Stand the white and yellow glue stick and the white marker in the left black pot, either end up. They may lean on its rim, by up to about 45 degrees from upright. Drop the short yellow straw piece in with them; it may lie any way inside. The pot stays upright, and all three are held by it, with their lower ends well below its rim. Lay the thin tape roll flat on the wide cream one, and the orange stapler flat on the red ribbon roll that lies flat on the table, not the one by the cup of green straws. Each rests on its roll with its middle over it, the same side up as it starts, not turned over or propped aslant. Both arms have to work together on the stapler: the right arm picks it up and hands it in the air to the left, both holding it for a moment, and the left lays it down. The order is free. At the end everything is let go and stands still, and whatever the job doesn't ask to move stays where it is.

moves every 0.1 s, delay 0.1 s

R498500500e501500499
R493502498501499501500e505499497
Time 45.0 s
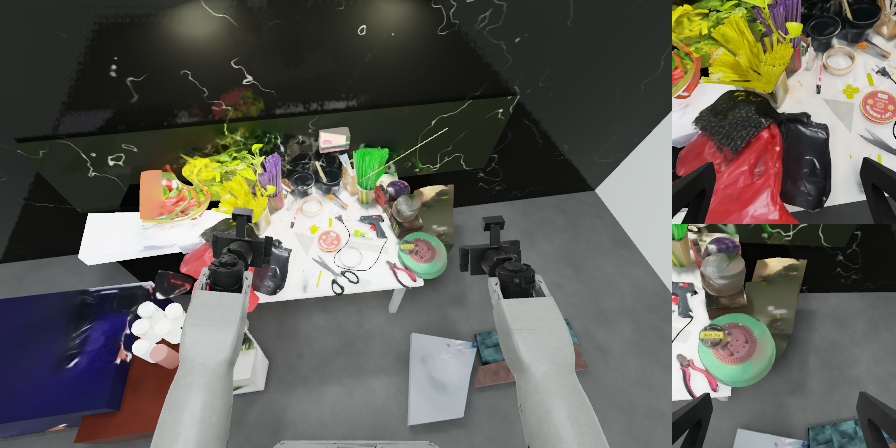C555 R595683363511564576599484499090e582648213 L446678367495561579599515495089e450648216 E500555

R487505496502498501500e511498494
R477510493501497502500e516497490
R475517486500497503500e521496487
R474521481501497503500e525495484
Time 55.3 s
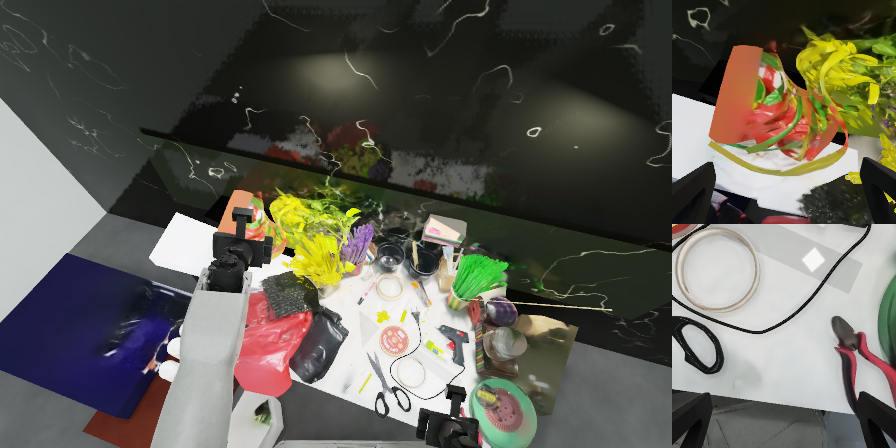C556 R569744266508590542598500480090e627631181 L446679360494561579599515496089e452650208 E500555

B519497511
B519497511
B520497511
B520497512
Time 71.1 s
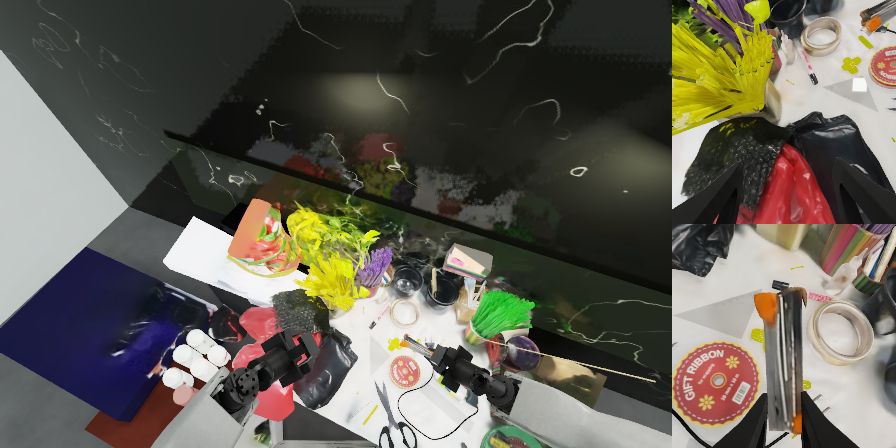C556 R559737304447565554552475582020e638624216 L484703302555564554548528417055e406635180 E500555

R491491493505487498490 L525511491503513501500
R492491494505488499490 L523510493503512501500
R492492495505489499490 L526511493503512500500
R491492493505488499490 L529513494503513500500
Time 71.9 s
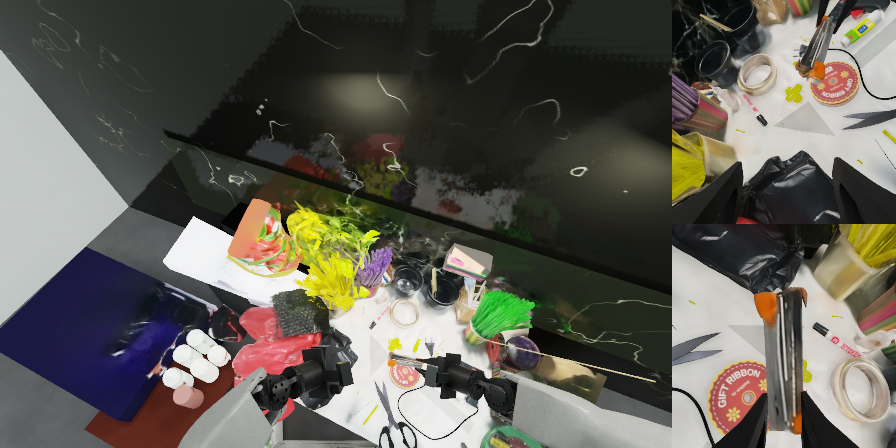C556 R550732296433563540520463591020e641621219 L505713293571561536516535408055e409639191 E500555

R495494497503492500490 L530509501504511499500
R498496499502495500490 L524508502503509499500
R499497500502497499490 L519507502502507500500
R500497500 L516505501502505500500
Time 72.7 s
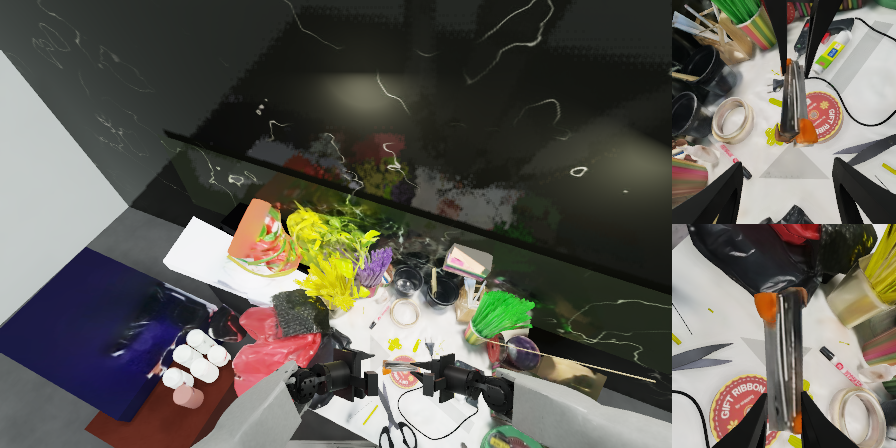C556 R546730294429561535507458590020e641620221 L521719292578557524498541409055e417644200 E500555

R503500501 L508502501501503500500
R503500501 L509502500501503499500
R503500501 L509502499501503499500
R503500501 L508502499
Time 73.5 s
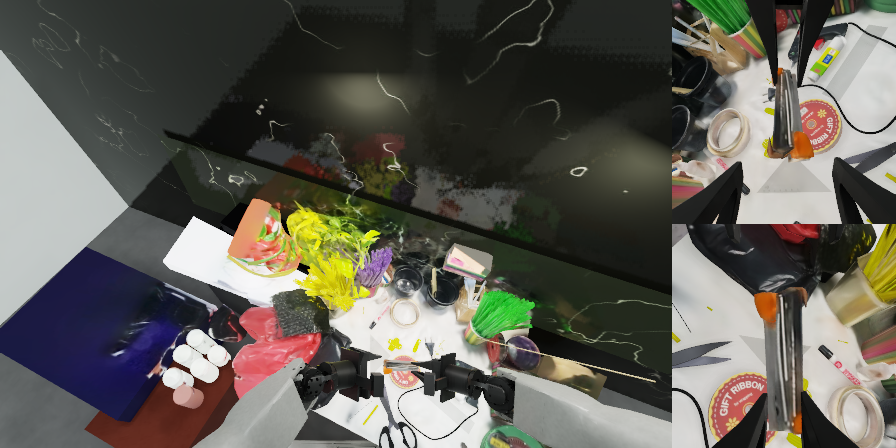C556 R546730294429561535507457590020e641620221 L525720291580557521494542409055e419646203 E500555

R500500500 L506505501
R500500499 L511509503
L517513505
L522514507
L520512507
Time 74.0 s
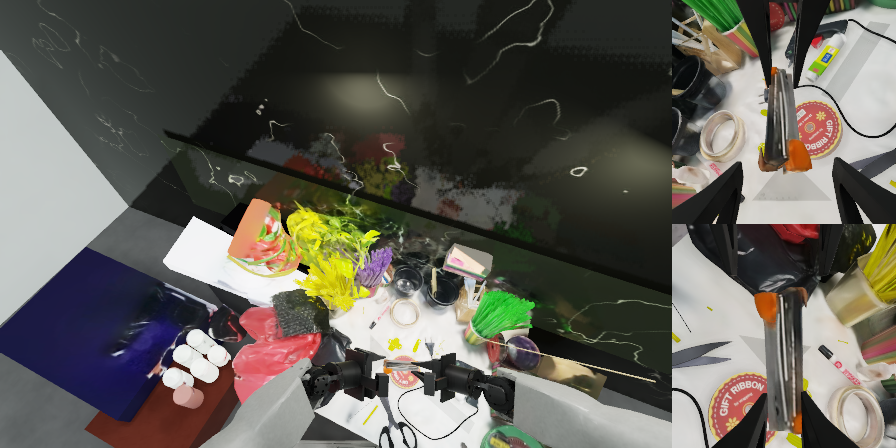C556 R546730294429561535507457590020e641620221 L529725292579557521493542409055e423647205 E500555

L517509506
L512507504
L510506504
L506503502
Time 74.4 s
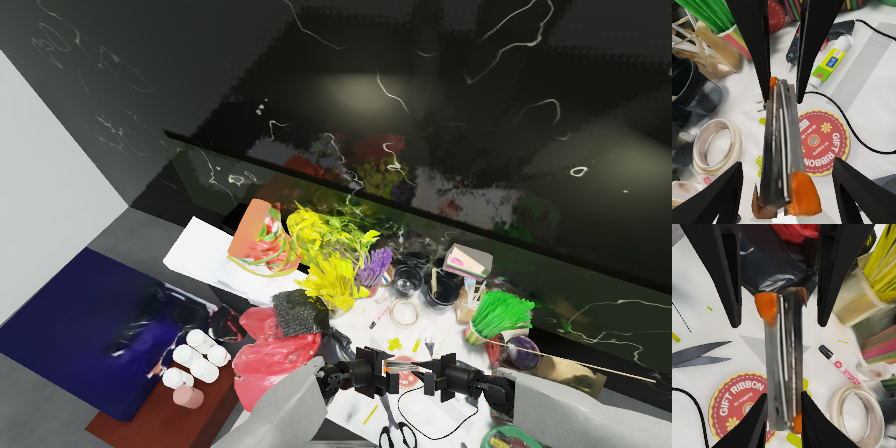C556 R546730294429561535507457590020e641620221 L535729294580557521494542409055e429649207 E500555

L503500501
L501499501501500500460
L500500501501500500460
L500500500500500500460
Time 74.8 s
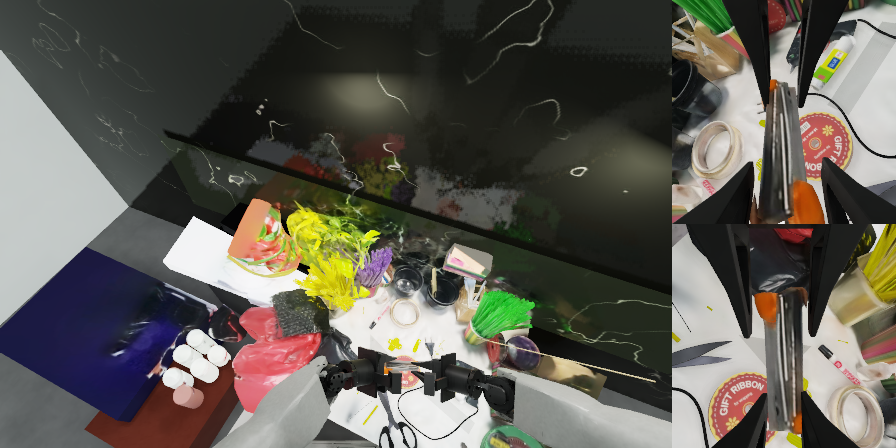C556 R547730294429561535508457590020e641620221 L536730294580557521494542410032e431649208 E500555

L500499500500500500478
L500500500500500500479
L500500499500500500479
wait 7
R500500500500499500528
R500500500500499500528
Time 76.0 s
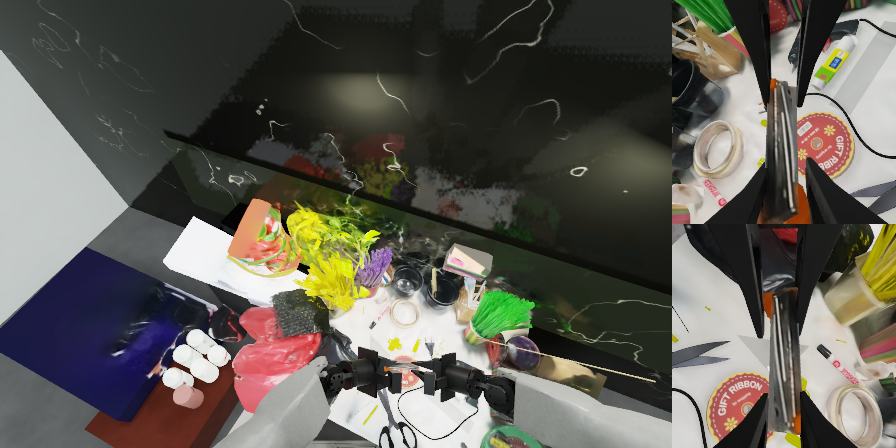C556 R547730294429561535508457590020e641620221 L536730294580557521494543410022e431649208 E500555

R499500500500500500523
R501500502
R500499502
hold
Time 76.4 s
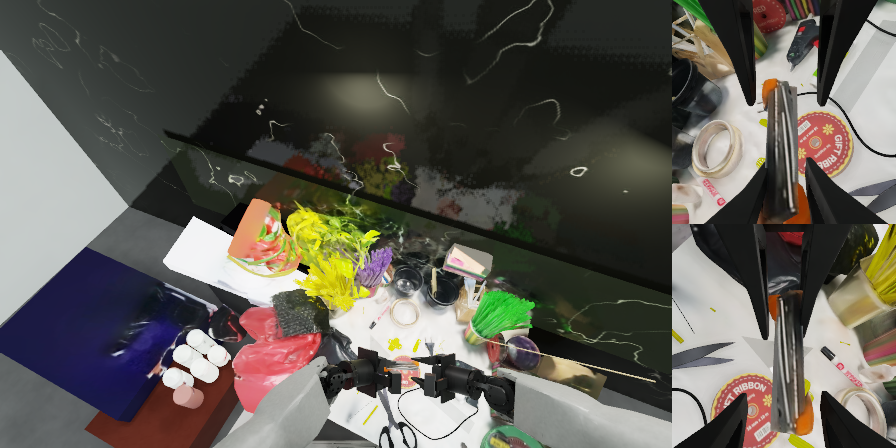C556 R546730294429561534507458590045e642620221 L536730294579557521494542410022e431649208 E500555

hold
R508494498
R515487494
R526484490497503497500
R534485488494506495500
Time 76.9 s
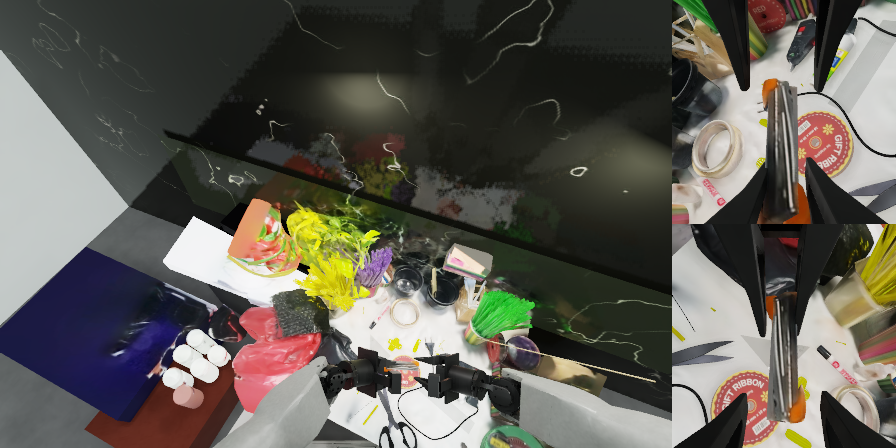C556 R549726293429562534507458590045e644617220 L536730294579557521494542410022e431649208 E500555

R526495492490508493500 L499503499497499500490
R517505497488510491500 L497506499494497500490
R507509500488510491500 L496512497489494499490
R501507500488510493500 L495516497486492499490
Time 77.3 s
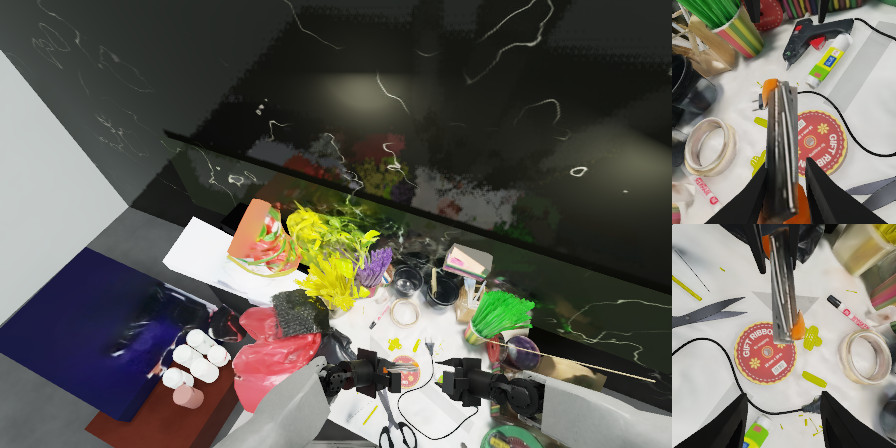C556 R561727290442574533515470594045e650611218 L535731294579558520496538407022e431650208 E500555

R502508501488511492500 L496520494484491499490
R503508503488511492500 L497521492483491498490
R502509503489511492500 L497521494484491498490
R502509504490511491500 L496521495485491499490
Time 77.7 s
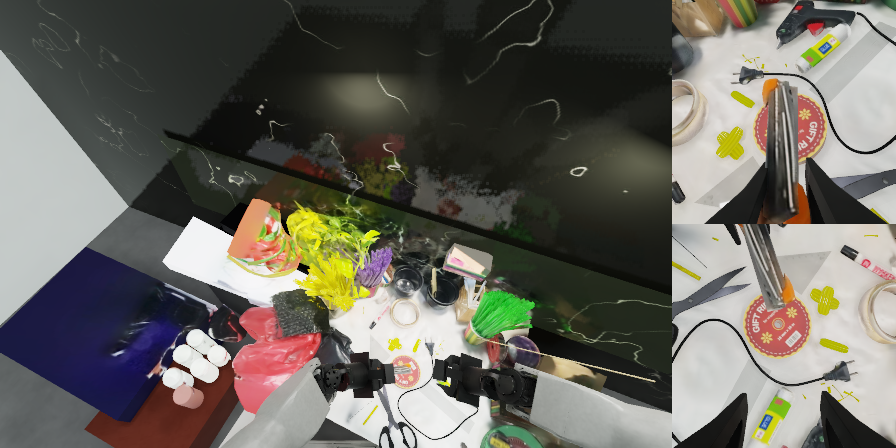C556 R564731290457586527527484595045e648613219 L532740292577561517508516402022e436651207 E500555

R502511502490512491500 L498516496489493500490
R502511502490512491500 L500511496492495499490
R504513502491512491500 L502504497495498499490
R504514502492513491500
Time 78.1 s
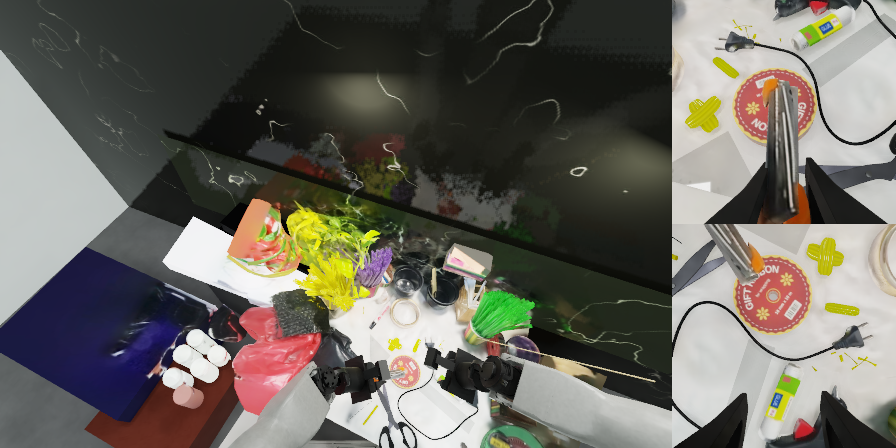C556 R566735291474595520542493590045e643618221 L530746290576564514517502401022e440651206 E500555

R504514502492513490500 L501499501
R503515500492513490500 L502499501
R501516498492513490500 L502499501
R501516497493513490500
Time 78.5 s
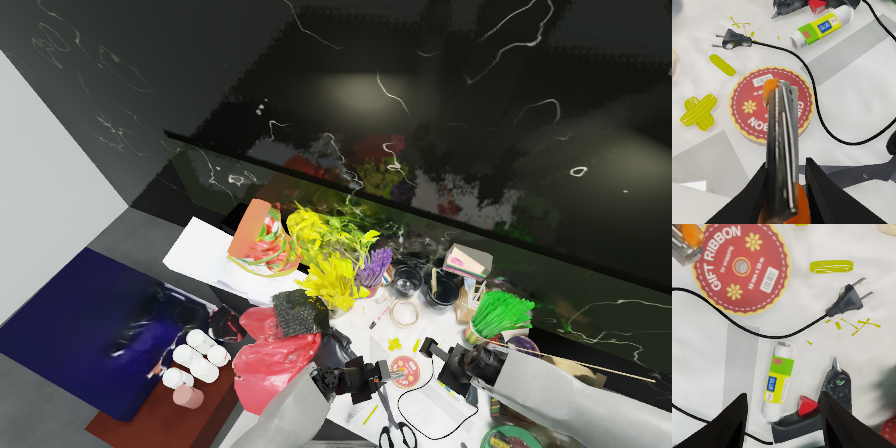C556 R571740293492599513558494581045e637624222 L530747290576564514517500402022e440651206 E500555

R501516497493512491500
R499515497494510493500e488505524
R500511499495507495500
R501506507498504497500e499493531
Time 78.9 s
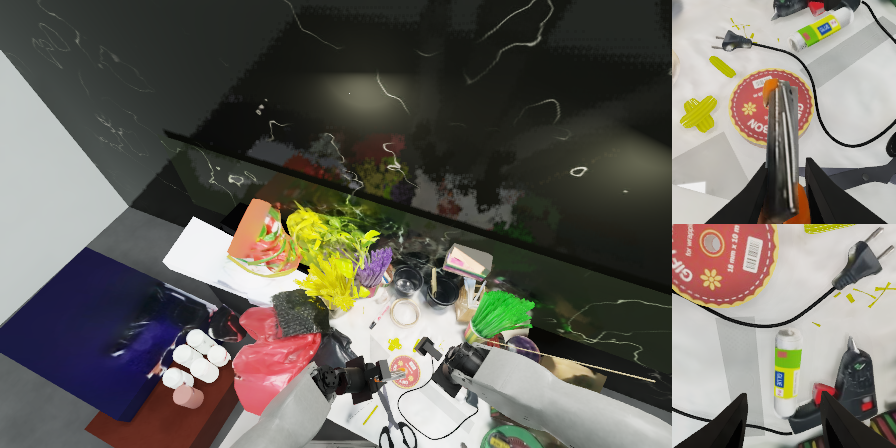C556 R571747289505600503569495572045e630629225 L530747290576564514517500402022e440651206 E500555

R504503517501502498500e498495522
R502503515
R500506505
R497509497500501500500
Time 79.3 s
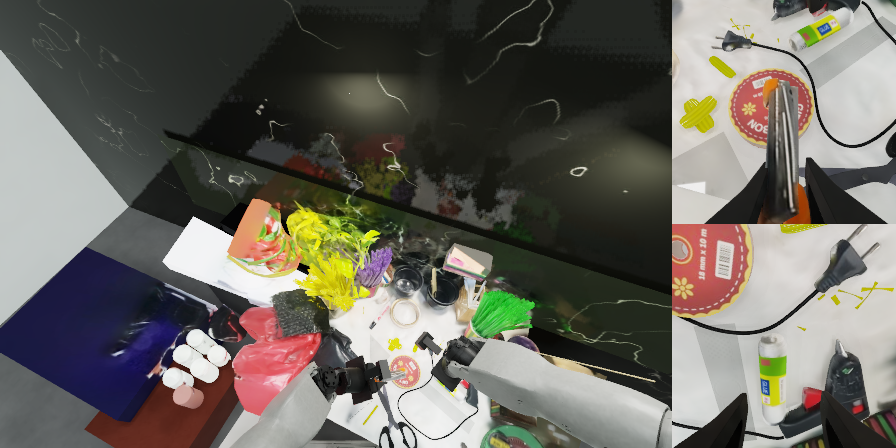C556 R574749294509600503571492570045e630627233 L530747290576564514517500402022e440651206 E500555

R496509496e497498512
R496505498e499497512
R498499504
R501497511
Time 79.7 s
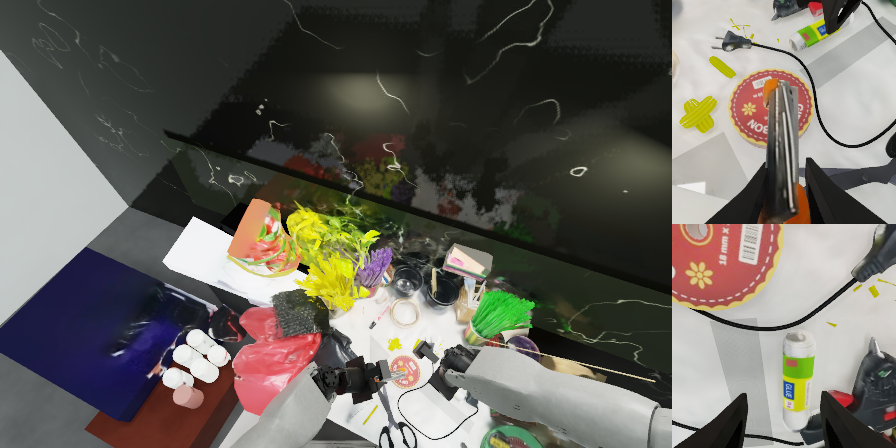C556 R572753290508600500571494570045e629627235 L530747290576564514517500402022e440651206 E500555

R500498506
hold
R499501497
R499501498
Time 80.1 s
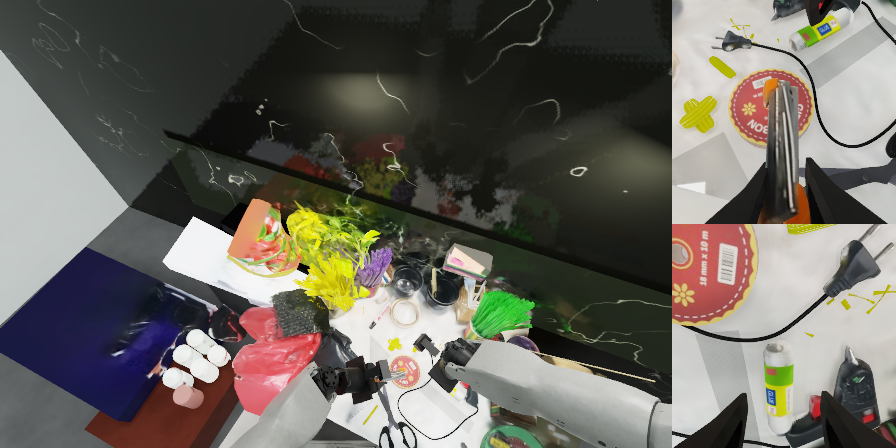C556 R572751293508600502572493569045e629627236 L530747290576564514517500402022e440651206 E500555

hold
hold
hold
R499504500499500497500 L508505504
R500508500499500494500 L517510509
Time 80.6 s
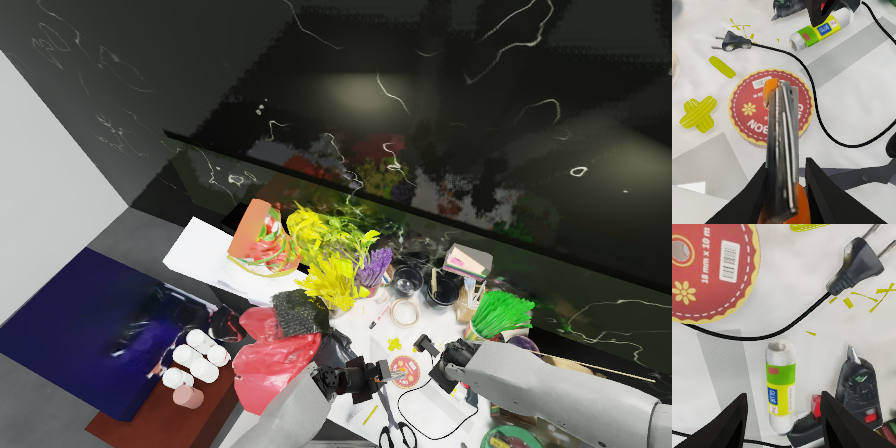C556 R573752293509600502572492569045e628628236 L531747290576564513517500402022e441652207 E500555

R497514500498501491500 L527513515
R495518499497501489500e475506530 L533513518
R493511498497501493500e484499531 L524505513
R496508508499500495500e485498527 L516506510
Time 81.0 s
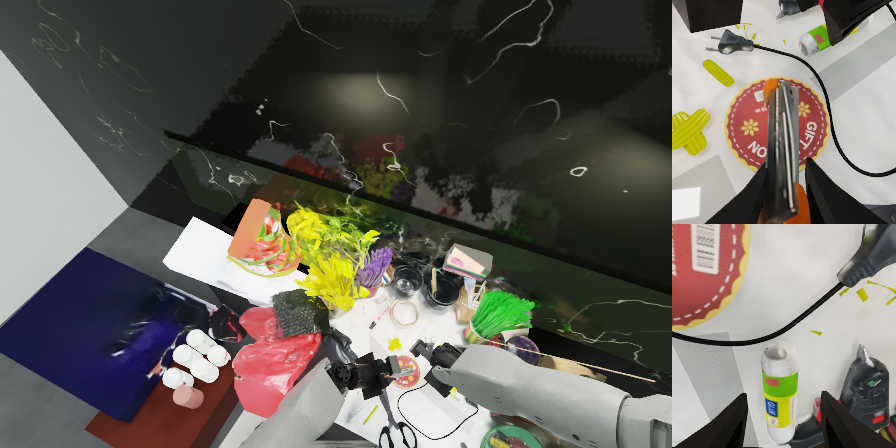C556 R573758289522598498571486569045e622631240 L539753294576564513518499402022e450653214 E500555

R498508518501501496500 L511511508
R501510515502501497500 L503517502
R498511502 L502512501
R498507496e495499508 L500506502
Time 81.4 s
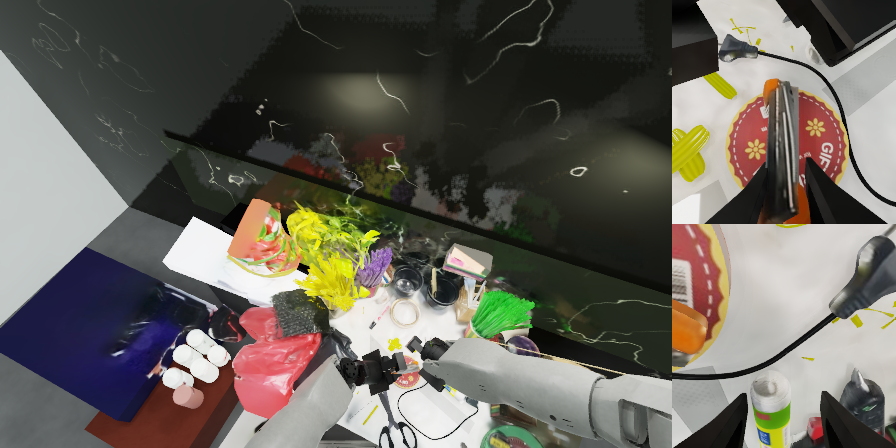C556 R573762294526597498571482568045e617631247 L542757296576564513518499402022e456653219 E500555

R499503496e498498507 L503500502
R500498503500500500460 L502498502501500500524
R500498506500500500460 L501499500501500500524
R500499503500500500471 L500500500501500500520
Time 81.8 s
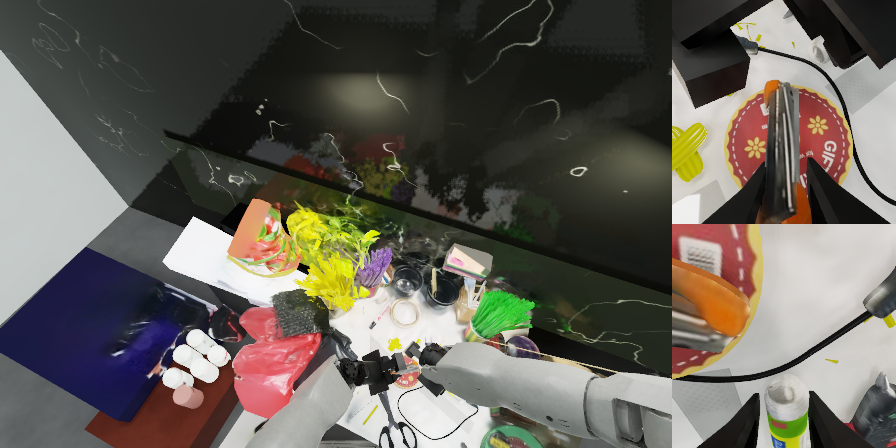C556 R572763292526596497570483569027e616631248 L543758297576563514519499402032e457653219 E500555

R500499502500500500477
R499499500500500500477
R500500500500500500477
hold
R500491500502500502490 L494493498
R500481500504499505490 L488485497
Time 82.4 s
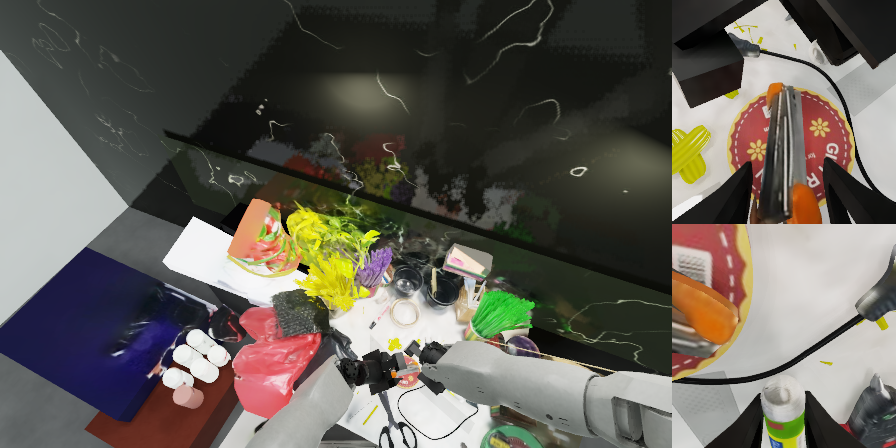C556 R572763293526597498570483569025e617631248 L543757297576563514519500402043e456653219 E500555

R501472501507501507490 L480478497500499500500
R509469504509503507490 L469479495500497500500
R507474510511506505490 L463480495500492499500
R502481511511508503490e516490494 L463482494501489498500
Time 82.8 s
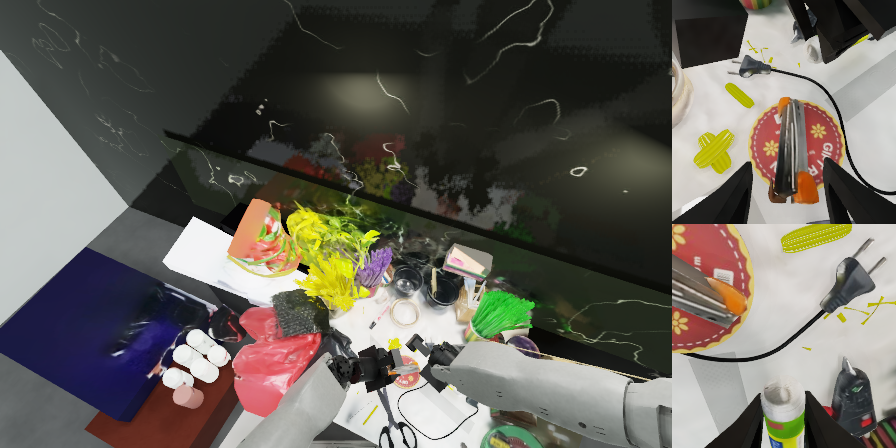C556 R571752296517598510573481566025e626626245 L537747298577561518521502402043e448652212 E500555

R496488507509507503490e508494499 L471487492501491498500
R490487509508507504490 L473486493500490497500
R494484517511509503490 L469483497501487497500
R498487515510508502490 L472484500502488497500
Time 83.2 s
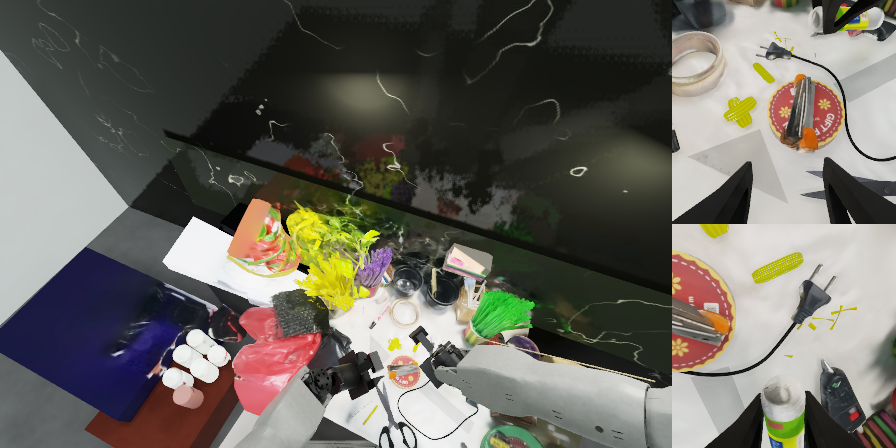C556 R568746301514596522581476554025e630624243 L526740297576558530536502407043e439651200 E500555

R498490510508507502490 L471487495501489497500
R496489510509508503490 L468486495501487497500
R495490508508507503490 L473487495501489497500
R495490511509508504490 L473487495501489497500
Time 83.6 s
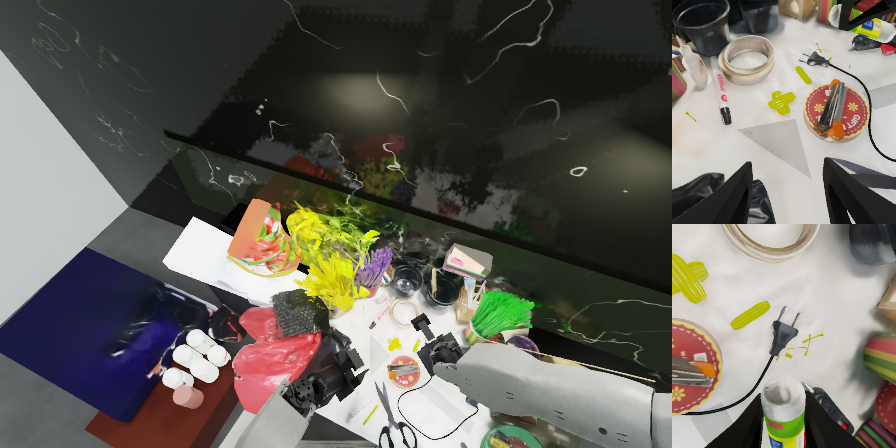C556 R566741308514593535587471541025e630625241 L514733298572553546552503415043e435648189 E500555

R496489514510509504490 L470484497502487496500
R496490513509507504490 L473483499502488496500
R493490511509507505490 L473486495501489497500
R493489515511508505490 L471485496501487496500
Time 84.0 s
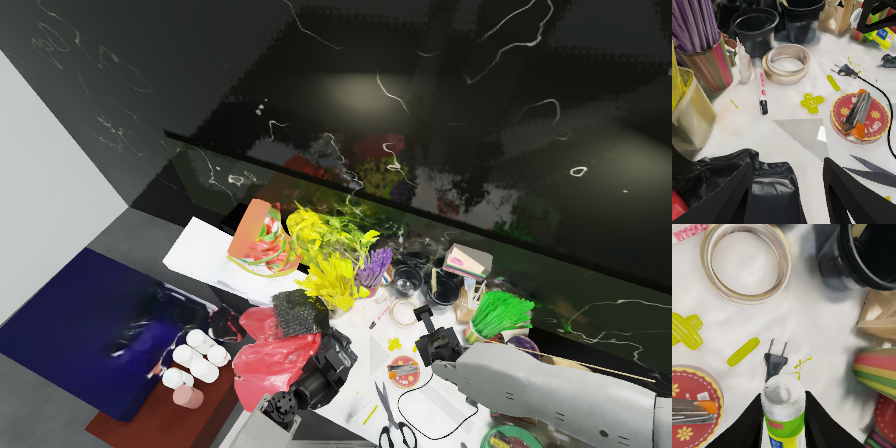C556 R565736314514588546592472527024e630626239 L503727298565548559566503425043e433645179 E500555

R494492511509506504490e495508488 L478487496501490497500
R491491513510506505490e493510487 L484491496501493498500
R489491514512509507490 L487491497501494497500
R488491515513509508490 L490493500501496498500
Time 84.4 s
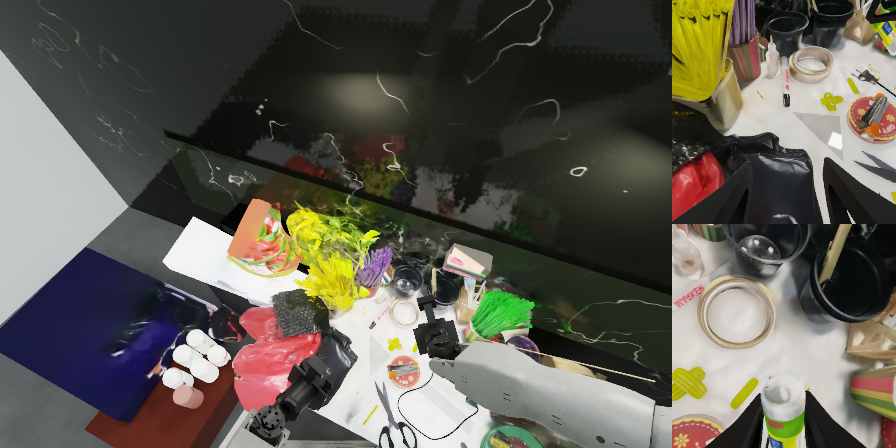C556 R563731322513580558596475512024e628628235 L495723297559545567575501434043e432642172 E500555

R487490518514509509490 L494498501
R491490521514509509490
R493491518512508507490e486513488
R494494512508505505490e487512487
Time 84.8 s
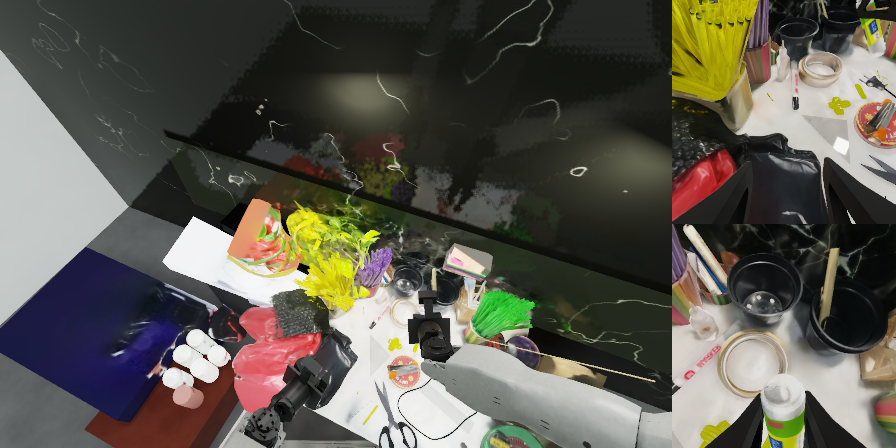C556 R559726330513569571599486496024e624632233 L492721297557544569577501436043e432642170 E500555

R492499505506504505490
R492502502505503505490
R495499504505503504490
R497497506505503503490
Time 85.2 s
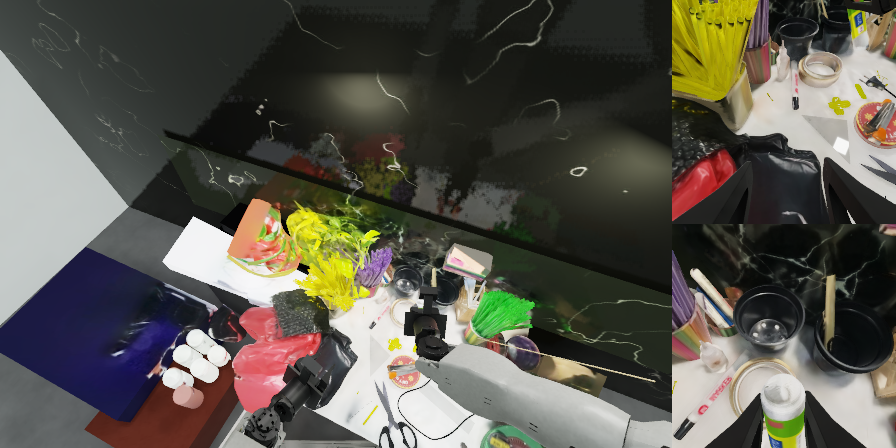C556 R556725333513563577599494489024e620635230 L492721297557544569577501436043e432642170 E500555

R498496508505503502490e490508490
R498497507505502502490e489509488
R495500502503502503490
R494503498502502503490
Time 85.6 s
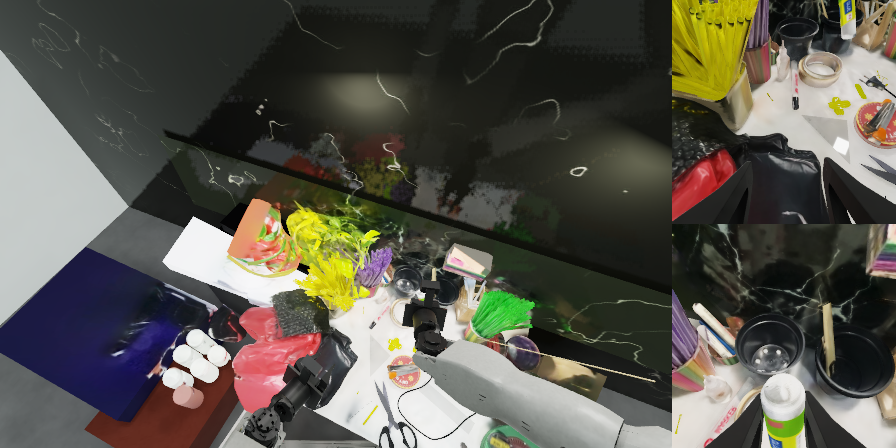C556 R556722338514556581599498484024e617638228 L492721297557544569577501436043e432642170 E500555

R497501500
hold
hold
hold
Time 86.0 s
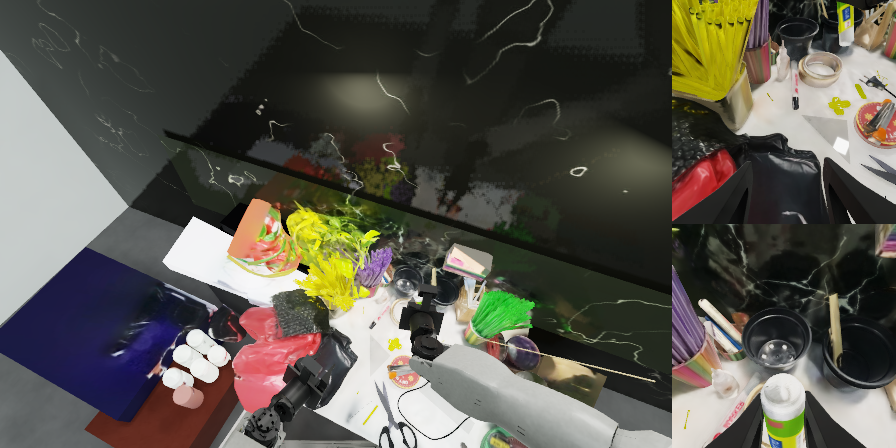C556 R555723337514556582599500483024e615639227 L492721297557544569577501436043e432642170 E500555

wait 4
R501500509503500500490
R502499518505500500490
R504498529508501500490
R504495537510501500490e480508509
R503496531508501500490e481507507
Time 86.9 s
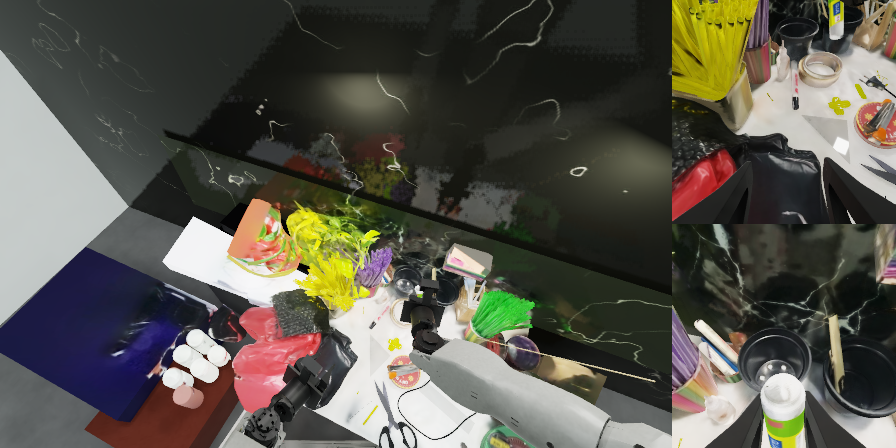C556 R557723345514549586599501483024e612640230 L492721297557544569577501436043e432642170 E500555

R501499527507501501490
R500502528508500500490
R502501526507501500490
R501501530508501500490
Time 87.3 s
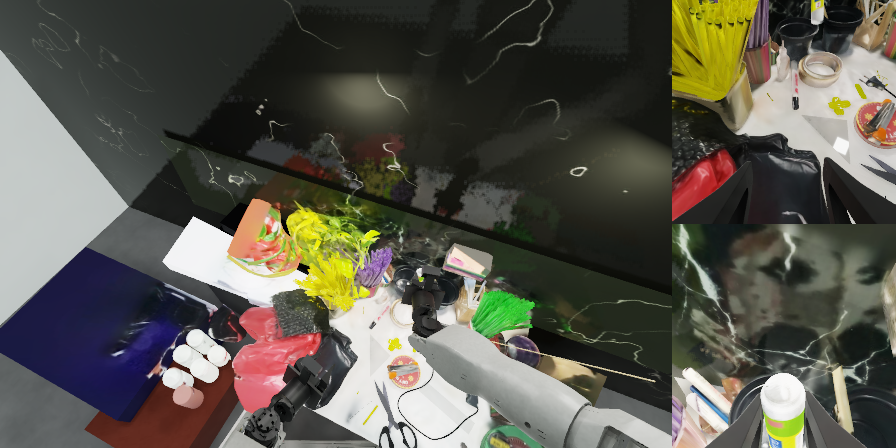C556 R560722357516538591598503482024e605642235 L492721297557544569577501436043e432642170 E500555

R502504535509500500490
R501505525506501500490
R499512511
R496522504
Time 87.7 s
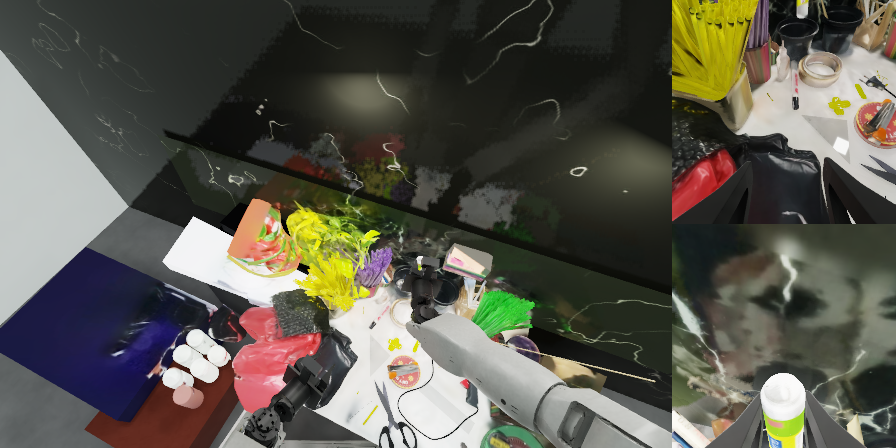C556 R561723368516529594598505481024e596643241 L492721297557544569577501436043e432642170 E500555

R498533499
R497533498
R495527498
R495521501
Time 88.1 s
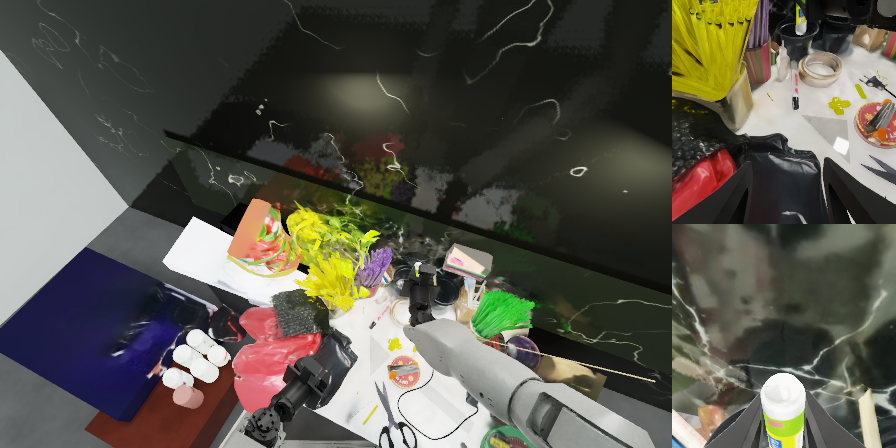C556 R562735368516529594598504482024e586645245 L492721297557544569577501436043e432642170 E500555

R495516502
R496512502
R497505501
hold
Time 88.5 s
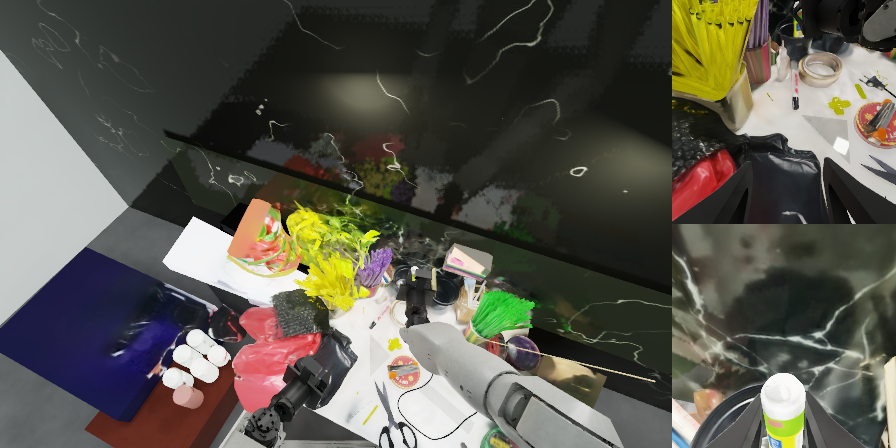C556 R560742368516529594598504482024e576645248 L492721297557544569577501436043e432642170 E500555

R500500500500500500514
R501500500500500500512
R501500500500500500510
hold
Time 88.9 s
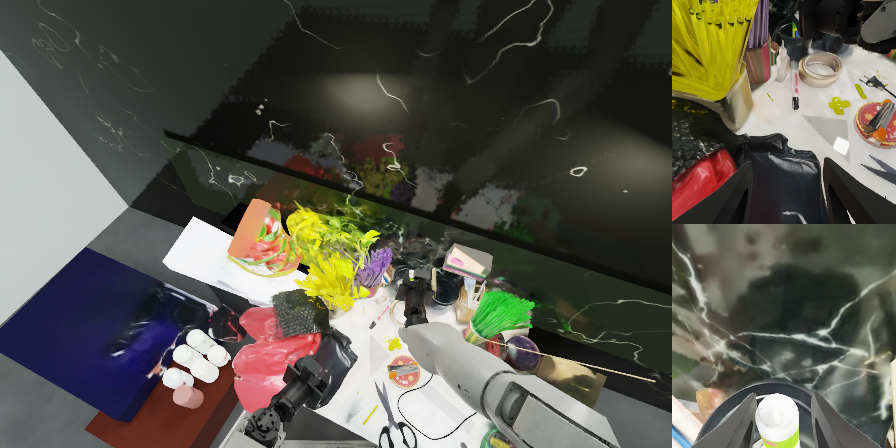C556 R560742368516529594598505482034e575645248 L492721297557544569577501436043e432642170 E500555

hold
hold
R499496491
R497492482
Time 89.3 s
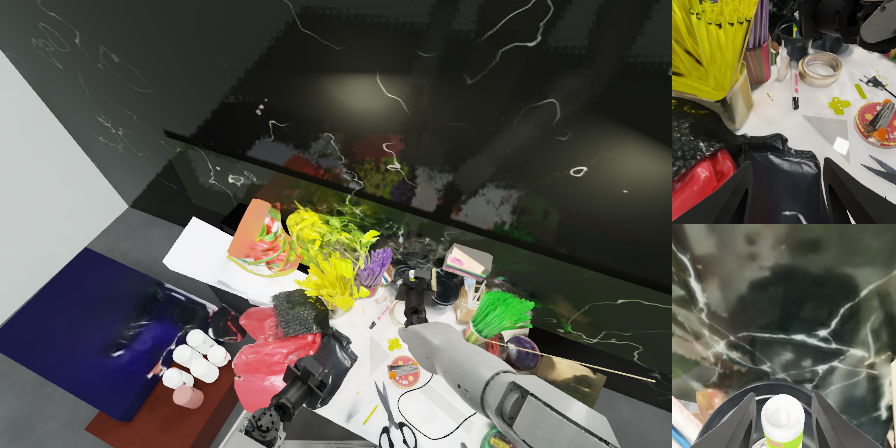C556 R560741368516529594598505482035e577645247 L492721297557544569577501436043e432642170 E500555

R498490471
R500493463498500500500e534505464
R498497459494501502500e531504463
R494501458490502504500
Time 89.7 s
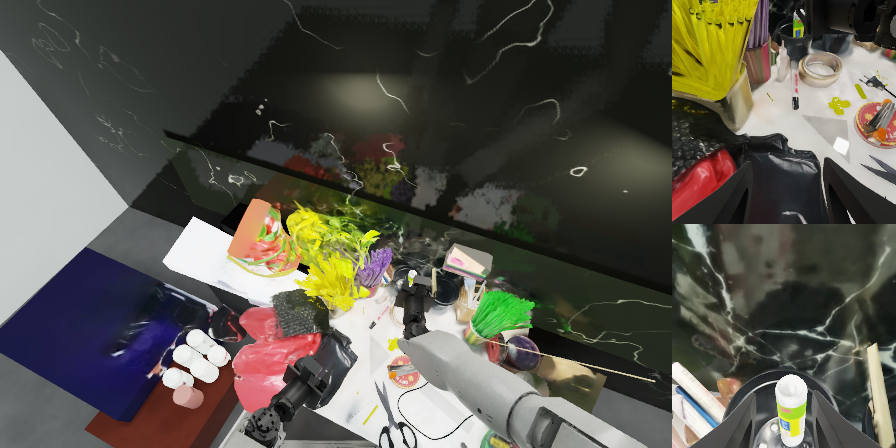C556 R557736359516530594598506481035e588646238 L492721297557544569577501436043e432642170 E500555

R491500467492501504500
R491500469491502505483
R490503466487503506483
R492503471489502506492
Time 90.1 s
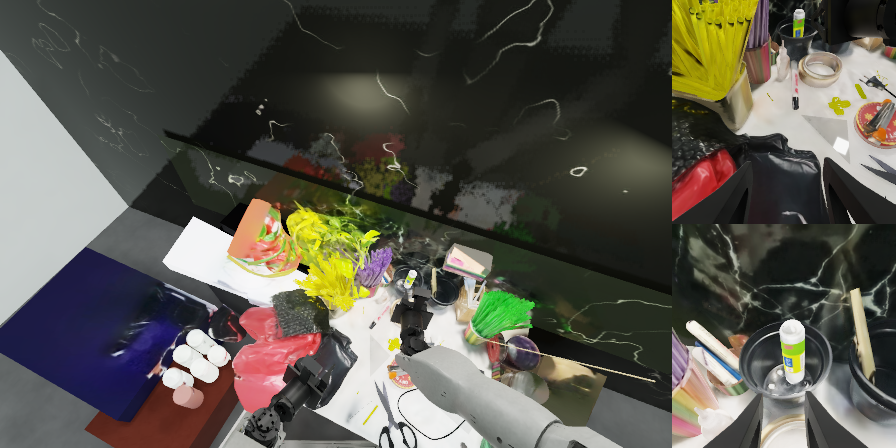C556 R553736346517544588597510477021e595647228 L492721297557544569577501436043e432642170 E500555

R491504469490502505500
R491504465487503506500
R491502471489502505500
R491503471490503505500e501502479
